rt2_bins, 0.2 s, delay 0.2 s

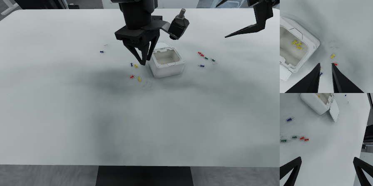R 606 -254 111, 13 74 -66, 61 47 64, 99. L 455 13 80, -13 -17 -98, -82 58 0, 22. Base. Camera 216 23 288, 51 1 -86, 1 -100 -1

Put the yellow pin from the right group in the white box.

0 128 128 128 128 128 128 0 126 133 121 129 127 115 190 128 128 128
